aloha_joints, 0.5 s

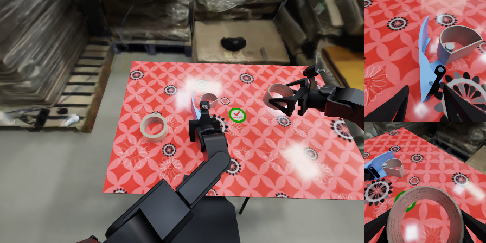R joints -15 54 24 -81 -48 38 19, 562 -323 141, 60 60 -53, 70 -71 0, 82. L joints 7 13 -47 74 -4 56 -36, 517 -53 41, 79 11 -60, 13 -99 -1, 49. Torso joints 47. Base. Camera 214 27 576, 49 -3 -87, -2 -100 2
[0.120, 0.234, -0.825, 1.299, -0.067, 0.977, -0.634, 0.49, -0.254, 0.934, 0.419, -1.406, -0.836, 0.662, 0.329, 0.82, 0.047, 0.000, 0.000, 0.000]

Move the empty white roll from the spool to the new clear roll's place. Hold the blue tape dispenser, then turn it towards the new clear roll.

[0.119, 0.223, -0.864, 1.385, -0.197, 1.007, -0.806, 0.45, -0.254, 0.934, 0.419, -1.406, -0.836, 0.662, 0.329, 0.41, 0.047, 0.000, 0.000, 0.000]
